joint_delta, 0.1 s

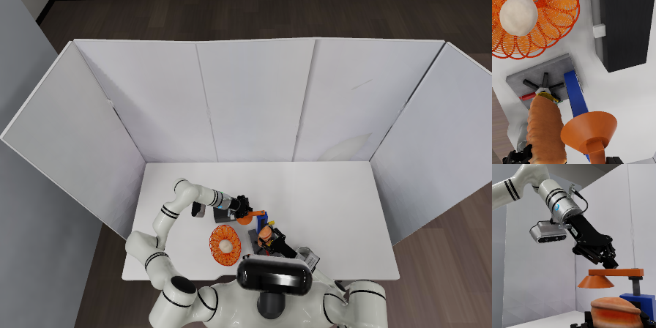R joints -17 127 -106 -56 133 72 -144, 280 -9 185, 62 78 14, 78 -62 -1, 52. L joints -39 -89 94 91 98 85 58, 360 59 248, 10 -63 -77, 98 -6 18, 0. Camera -84 42 1311, 52 3 -85, 2 -100 -2

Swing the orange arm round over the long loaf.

R525487484536538500476488 L534496508571509499461500
